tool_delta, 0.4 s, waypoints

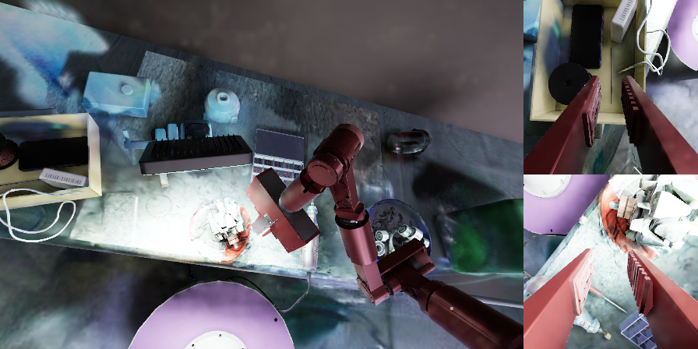R 142 606 98, -8 99 -13, -58 6 81, 28. L -473 498 168, 45 88 13, 27 0 -96, 17. Base. Head -20 72. Camera 744, 21 91 35, 97 -23 0

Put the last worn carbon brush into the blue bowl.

R648517514494489497501 L500500500500500500499 B500500500 E501500
